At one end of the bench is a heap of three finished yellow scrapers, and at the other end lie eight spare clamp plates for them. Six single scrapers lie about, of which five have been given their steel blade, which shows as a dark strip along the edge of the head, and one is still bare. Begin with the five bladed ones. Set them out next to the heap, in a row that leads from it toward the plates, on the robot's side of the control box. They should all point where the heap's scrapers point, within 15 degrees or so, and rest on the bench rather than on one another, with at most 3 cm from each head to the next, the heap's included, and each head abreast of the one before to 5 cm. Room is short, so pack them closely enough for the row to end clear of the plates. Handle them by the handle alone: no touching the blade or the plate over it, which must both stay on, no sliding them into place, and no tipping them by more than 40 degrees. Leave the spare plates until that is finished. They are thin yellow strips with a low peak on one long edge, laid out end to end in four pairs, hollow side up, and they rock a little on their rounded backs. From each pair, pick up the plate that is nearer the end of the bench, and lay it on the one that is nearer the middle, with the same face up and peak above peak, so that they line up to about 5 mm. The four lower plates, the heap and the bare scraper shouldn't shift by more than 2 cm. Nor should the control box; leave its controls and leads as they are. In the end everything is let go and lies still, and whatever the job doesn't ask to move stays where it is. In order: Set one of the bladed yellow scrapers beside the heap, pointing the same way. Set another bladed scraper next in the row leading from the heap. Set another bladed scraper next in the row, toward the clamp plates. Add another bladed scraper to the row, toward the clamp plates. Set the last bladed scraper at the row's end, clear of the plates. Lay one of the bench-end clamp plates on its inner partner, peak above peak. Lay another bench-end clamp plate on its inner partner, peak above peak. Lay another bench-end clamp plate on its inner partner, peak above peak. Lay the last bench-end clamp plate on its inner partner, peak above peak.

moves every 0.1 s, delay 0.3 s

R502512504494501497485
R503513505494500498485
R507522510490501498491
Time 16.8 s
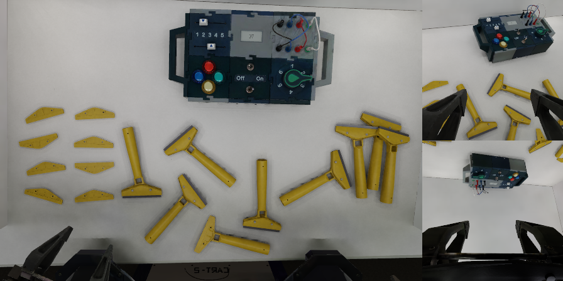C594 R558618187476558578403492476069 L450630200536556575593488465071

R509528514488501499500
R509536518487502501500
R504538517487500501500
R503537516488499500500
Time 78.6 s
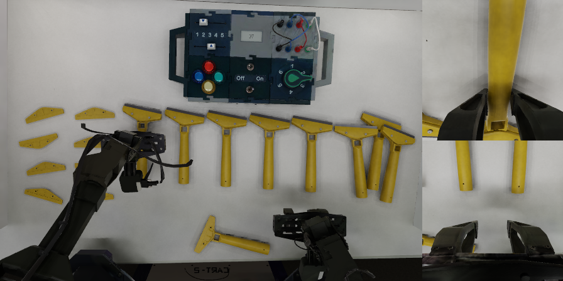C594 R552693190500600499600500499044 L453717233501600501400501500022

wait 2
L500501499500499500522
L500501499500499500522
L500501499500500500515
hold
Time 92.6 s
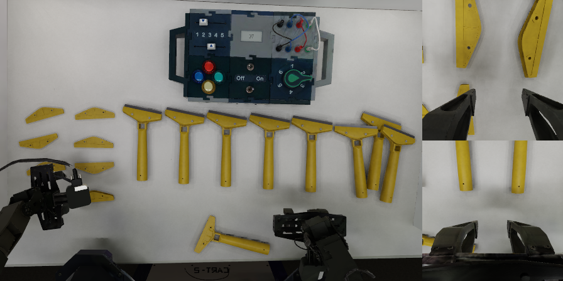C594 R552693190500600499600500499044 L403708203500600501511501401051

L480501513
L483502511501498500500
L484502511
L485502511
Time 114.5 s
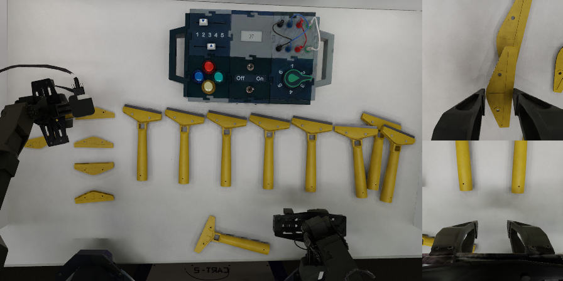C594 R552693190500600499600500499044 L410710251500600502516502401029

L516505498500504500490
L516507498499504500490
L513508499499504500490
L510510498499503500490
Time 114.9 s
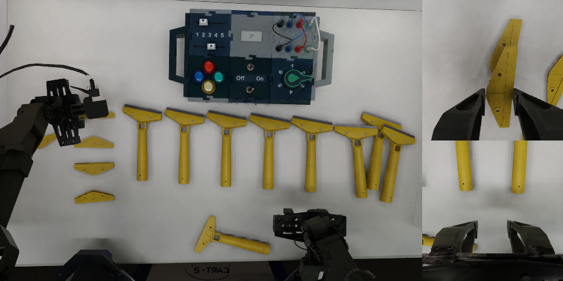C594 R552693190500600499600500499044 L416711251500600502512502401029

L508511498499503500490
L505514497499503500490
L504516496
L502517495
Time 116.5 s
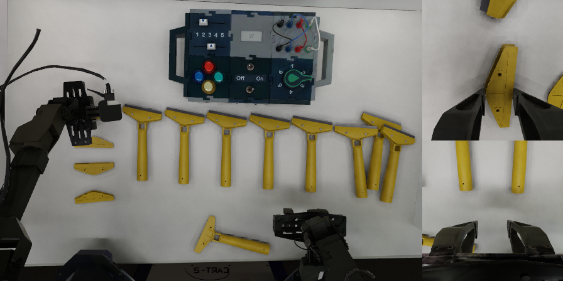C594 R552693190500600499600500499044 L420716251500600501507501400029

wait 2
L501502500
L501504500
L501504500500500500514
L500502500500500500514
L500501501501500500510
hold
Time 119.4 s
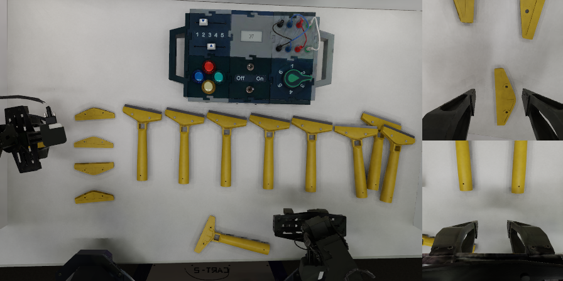C594 R552693190500600499600500499044 L389709235500600501517501401051

L487504490500496500500
L490506490500497499500
L492507491
L494508491499497499500
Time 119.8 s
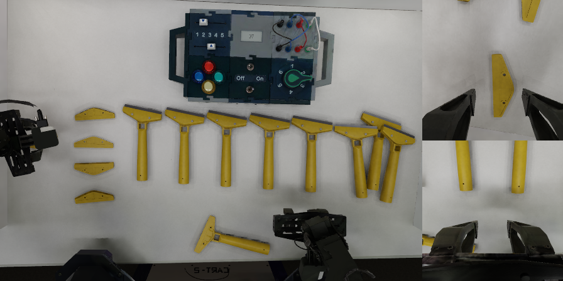C594 R552693190500600499600500499044 L384710233499600502519502402051

L496510491498496499500
L497511492498496499500
L498510492498496500500
L498507493499497500500
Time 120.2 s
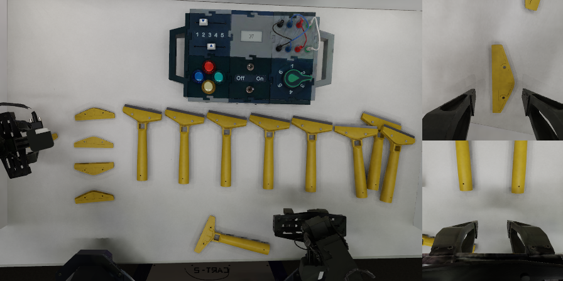C594 R552693190500600499600500499044 L382711232500600502521502402051

L499505494
L500504494
L500504493
L500504492
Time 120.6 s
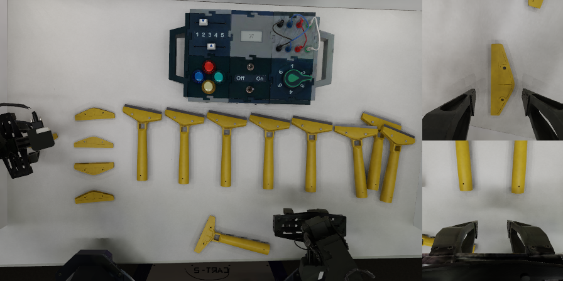C594 R552693190500600499600500499044 L382713232499600503522503403051

L500504492
L499503495
L499502497
hold
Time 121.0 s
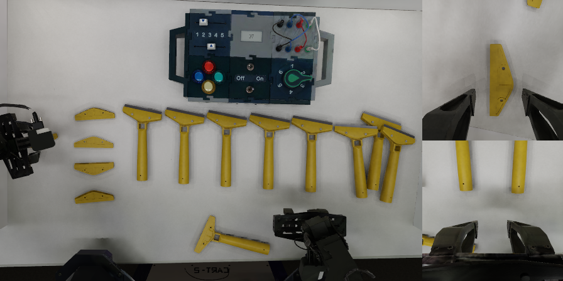C594 R552693190500600499600500499044 L382713231500600502523502403051

hold
hold
hold
L500503500
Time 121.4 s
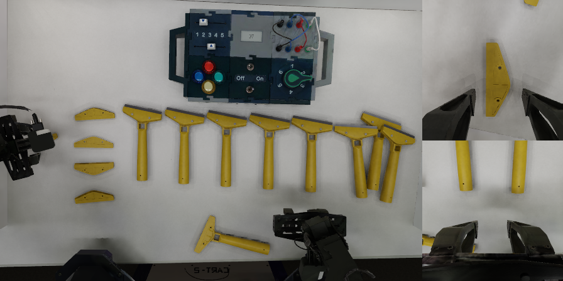C594 R552693190500600499600500499044 L382714230500600501523501403051

L500505500500499500500
L500507500
L499507501
L500508501
L499507501
L499505501
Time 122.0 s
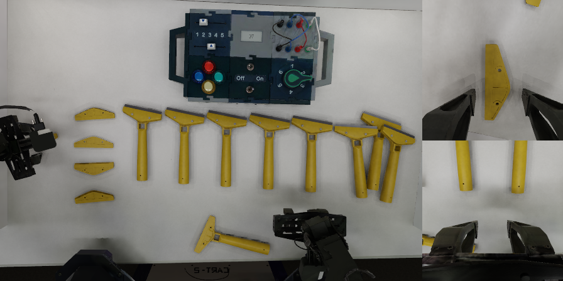C594 R552693190500600499600500499044 L382716230500600501524501403051

L499504502
L499504502
L499504502
L500500500
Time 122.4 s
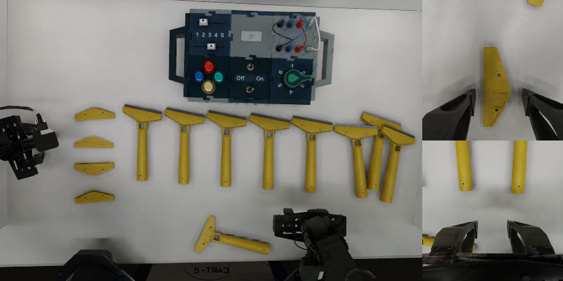C594 R552693190500600499600500499044 L382718230500600501524501403051

hold
hold
hold
L500499501500500500469
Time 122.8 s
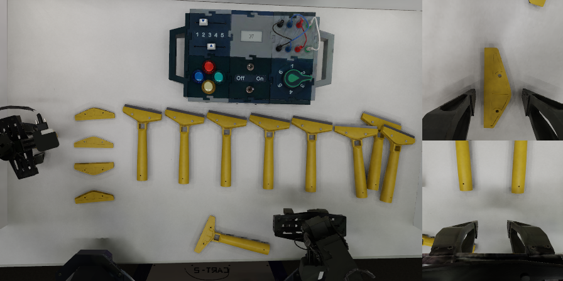C594 R552693190500600499600500499044 L382718230500600501524501403051

L500499501500500500469
L500500500500500500481
L500500500500500500491
L500500500500500500491
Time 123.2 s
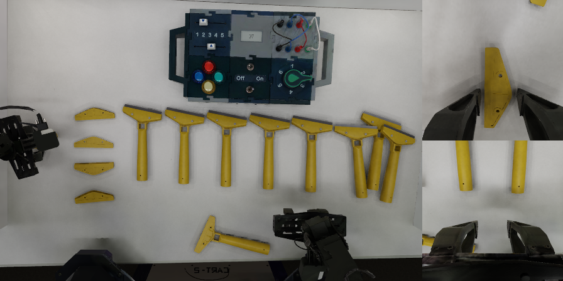C594 R552693190500600499600500499044 L382718230500600502524502403029

L500500500500500500491
L500494500
L500488500
L500478500
L499468503
L498474504
L498485504
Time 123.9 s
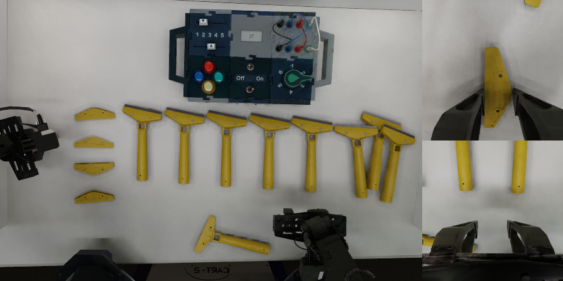C594 R552693190500600499600500499044 L382717229501600500524500403029

L499493503
L498494503
L498494503
L498494503
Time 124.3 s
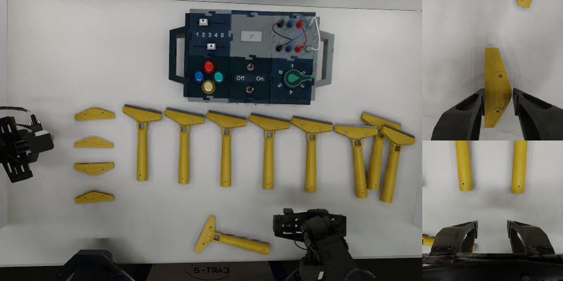C594 R552693190500600499600500499044 L382712229500600500524500403029

L499495503
L499497502
hold
hold
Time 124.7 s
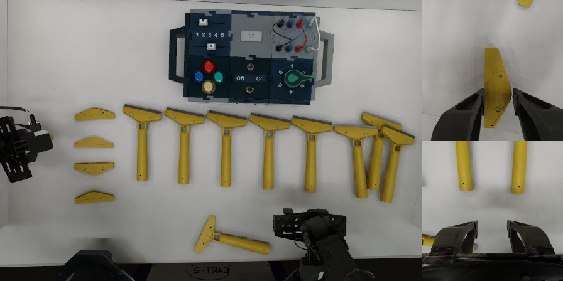C594 R552693190500600499600500499044 L382710230500600501524501403029

hold
L514500501500493500490
L527500501500485500490
L539499503500483500490
L545500504500484500490
L533501502500490500490
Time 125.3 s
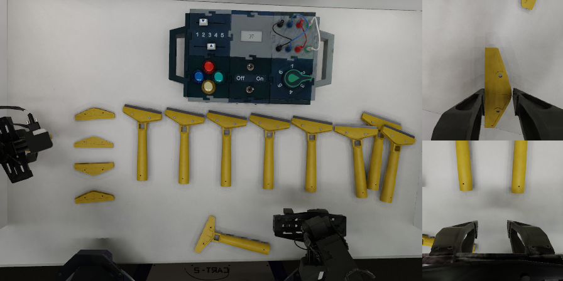C594 R552693190500600499600500499044 L385710229500600501535501406029

L531501501500489500490
L534501501500485500490
L538501501500482500490
L540502501500483500490
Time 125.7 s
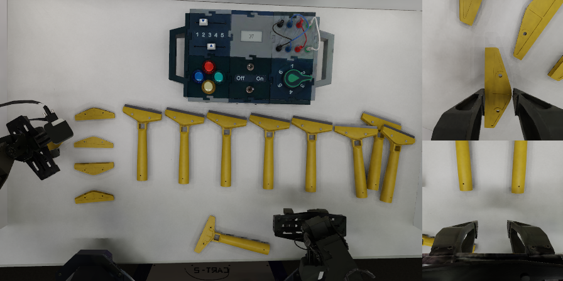C594 R552693190500600499600500499044 L397710231500600501552501415029

L526502501500490500490
L521504500500490500490
L519505500500487500490
L518505500500489500490
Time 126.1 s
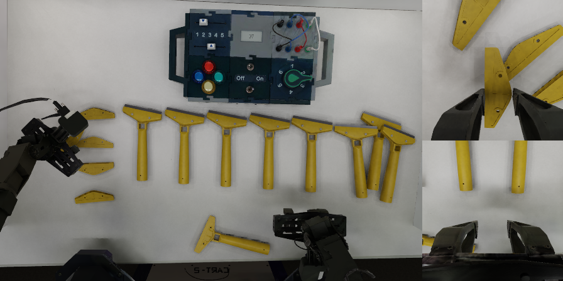C594 R552693190500600499600500499044 L410710231500600501569501428029

L513504500499472500490
L507504499499453500490
L502504499499441500490
L501504499499439500490
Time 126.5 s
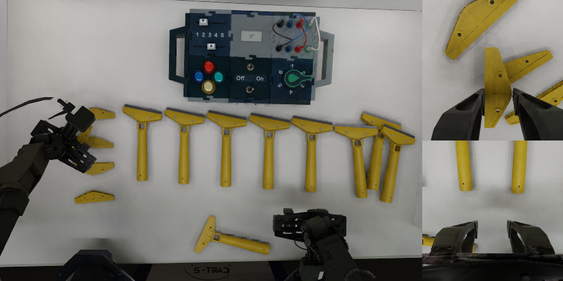C594 R552693190500600499600500499044 L415711232500600502584501446029

L501504499499439500490
L501504499499439500490
L501504500500439500490
L500504500500439500490
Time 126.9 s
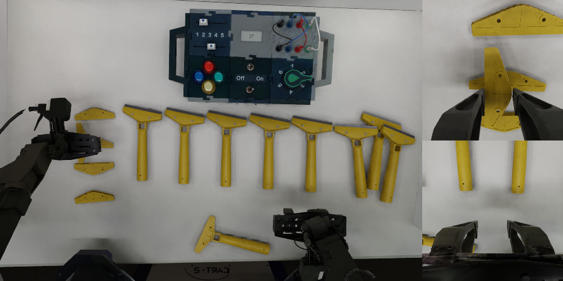C594 R552693190500600499600500499044 L415711231500600501595500533029

L500504499499439500490
L500504498499439499490
L505506498499457500490
L508508498499477500490
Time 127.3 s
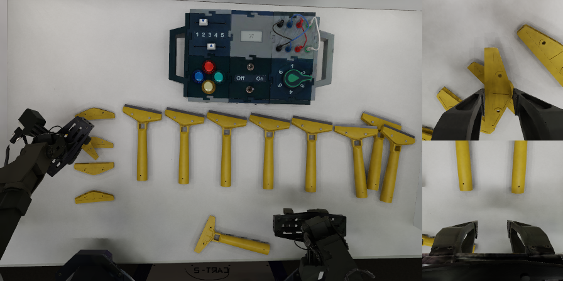C594 R552693190500600499600500499044 L415711232500600502541498591029

L509509498499490500490
L509511496498493500490
L508513496498493500490
L506513495498493500490
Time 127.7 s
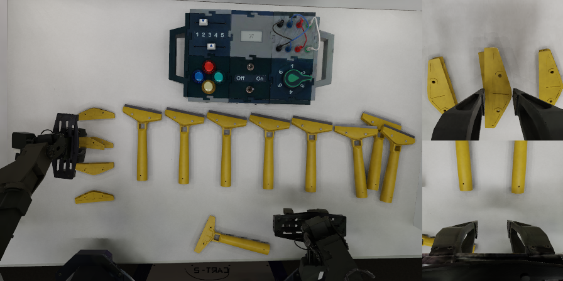C594 R552693190500600499600500499044 L416711232500600503508497600029

L504514496498496500490
L504514496
L503512496
L503508497
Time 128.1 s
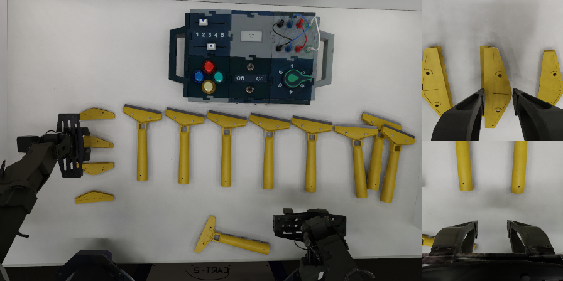C594 R552693190500600499600500499044 L418713232500600503500497600029

L503506497
L503506497
L503506497
L503504498
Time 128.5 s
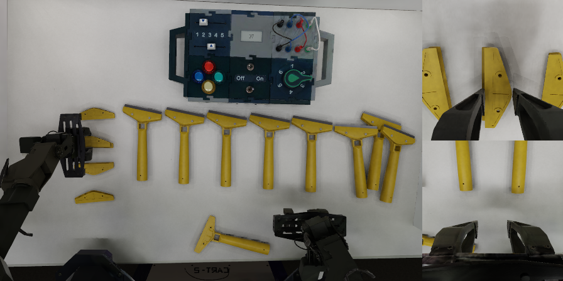C594 R552693190500600499600500499044 L418715232500600502500498600029

L501503498
L500502499
hold
hold
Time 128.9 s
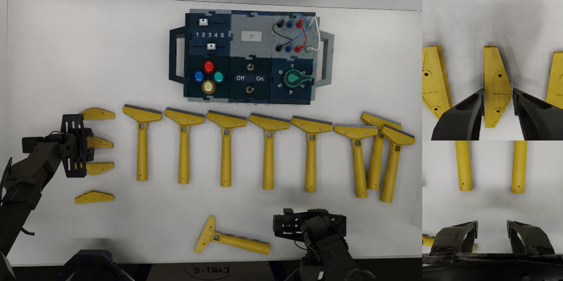C594 R552693190500600499600500499044 L418716231500600501501499600029

hold
L500500500500500500514
L500499500500500500513
L500499500500500500509
hold
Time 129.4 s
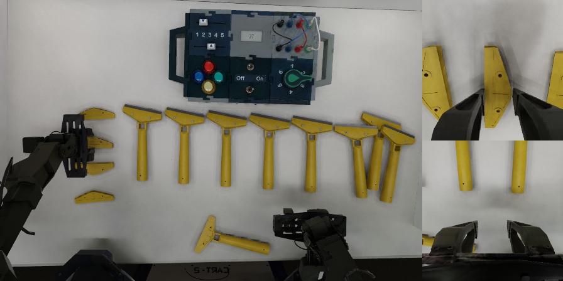C594 R552693190500600499600500499044 L418716231500600501501499600032

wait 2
L500494500
L500488500
L500475501
L500463502
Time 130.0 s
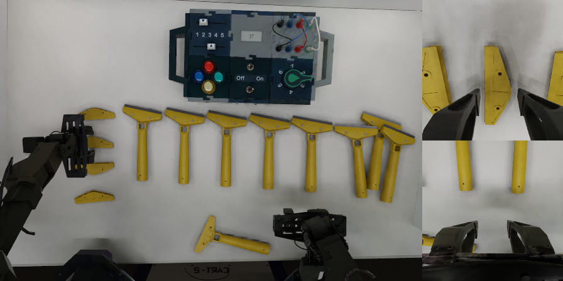C594 R552693190500600499600500499044 L418716231500600501501499600040

L500452501
L500445501
L500446502
L500449504
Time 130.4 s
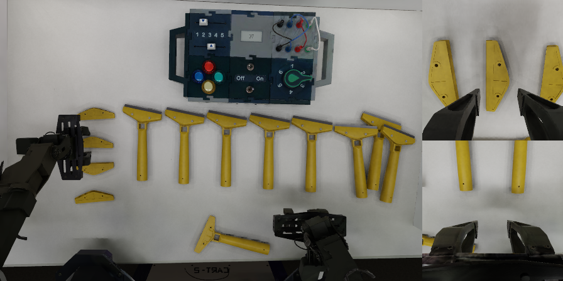C594 R552693190500600499600500499044 L418706231500600500501500600040

L500466506
L500482506
L500492506
L500494506
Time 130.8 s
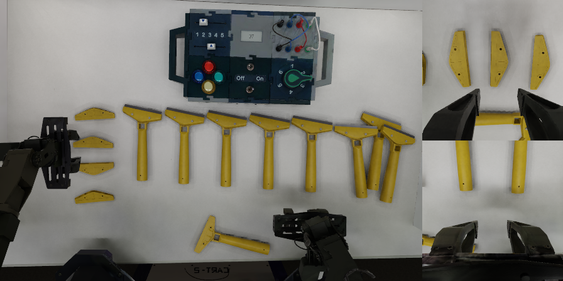C594 R552693190500600499600500499044 L419690229500600499501501600040

L500494507
L500494507
L500495505
L500497503
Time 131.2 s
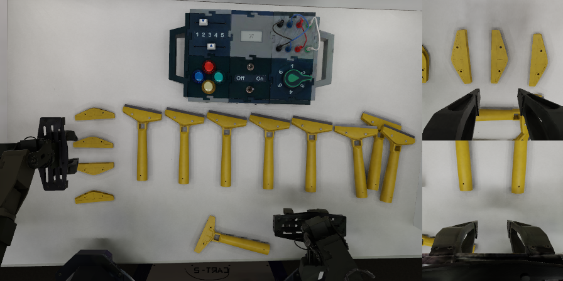C594 R552693190500600499600500499044 L418690230500600499501501600040

L500498502
hold
hold
hold
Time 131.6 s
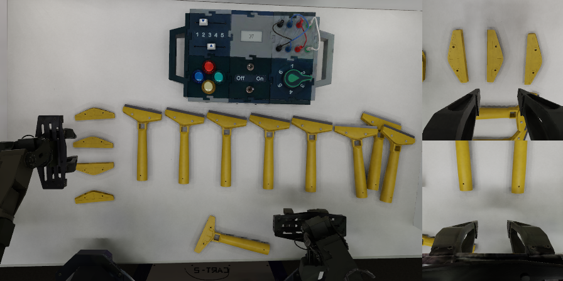C594 R552693190500600499600500499044 L418689231500600501501499600040

hold
hold
hold
hold
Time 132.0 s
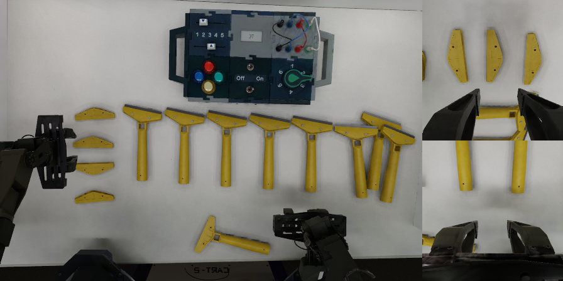C594 R552693190500600499600500499044 L418689231500600501501499600040

hold
hold
hold
hold
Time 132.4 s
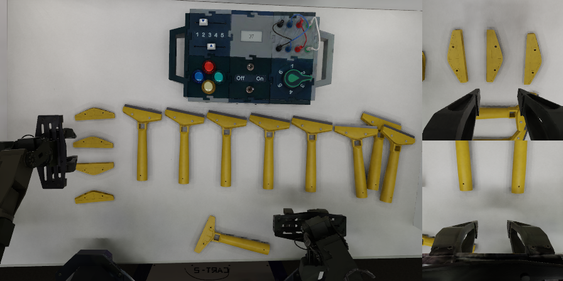C594 R552693190500600499600500499044 L418689231500600501501499600040

hold
hold
hold
hold
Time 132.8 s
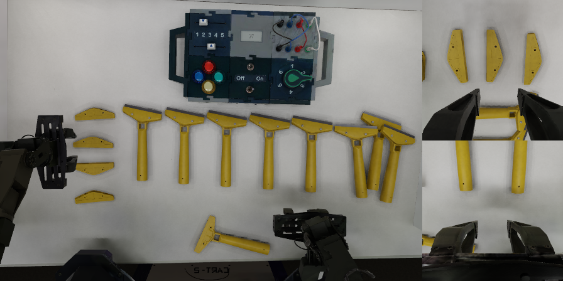C594 R552693190500600499600500499044 L418689231500600501501499600040

done
